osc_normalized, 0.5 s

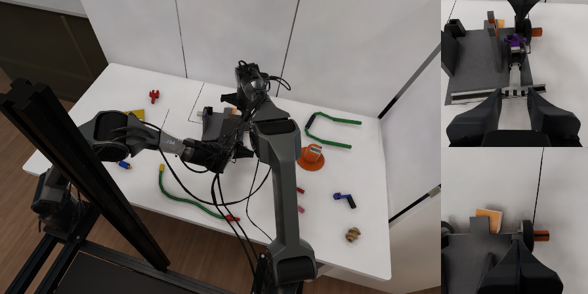R 499 -89 85, 27 3 -96, 12 -99 1, 0. L 348 -82 74, 71 0 -70, 1 -100 1, 35. Camera -159 -195 799, 55 16 -82, 29 -96 0

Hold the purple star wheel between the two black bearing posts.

[-0.002, 0.000, 0.000, 0.000, 0.000, 0.000, 1.00, -0.017, -0.026, -0.003, 0.010, -0.017, 0.134, 1.00]
